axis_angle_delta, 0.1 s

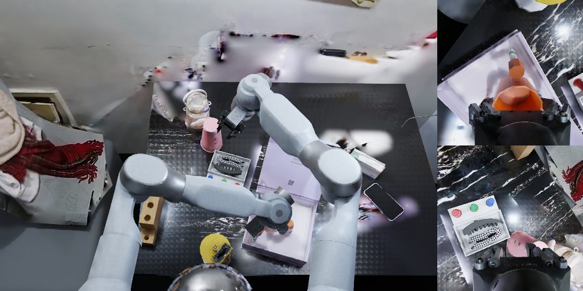R 659 -14 190, 8 30 -95, 55 78 29, 33. L 386 -186 107, 22 -13 -97, 73 68 8, 84. Camera -31 -5 1344, 49 0 -87, 3 -100 1

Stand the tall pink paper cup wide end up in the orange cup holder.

right gripper: 3.4
left position: 0.0 0.0 0.0; rotation: -0.04 1.00 -0.06 0.1; gripper: 10.1
